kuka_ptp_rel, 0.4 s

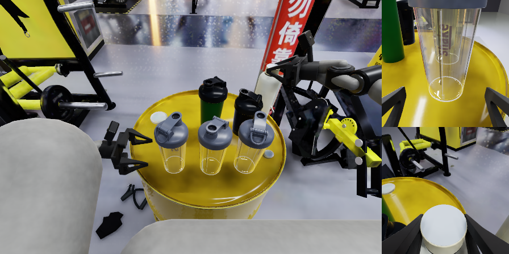R joints -31 56 -23 -92 53 10 -39, 652 -221 231, 63 72 -28, 75 -66 -2, 43. L joints -11 61 -34 -82 54 -38 -83, 423 195 67, 0 -100 -9, -100 0 -1, 89. Torso joints 689. Base. Camera 63 59 545, 70 0 -71, 0 -100 1

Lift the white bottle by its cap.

R: PTP_REL {A1 -0.42, A2 0.36, A3 0.18, A4 -0.36, A5 0.55, A6 0.21, A7 0.04}
R: GRIP(0.0)
L: GRIP(90.0)
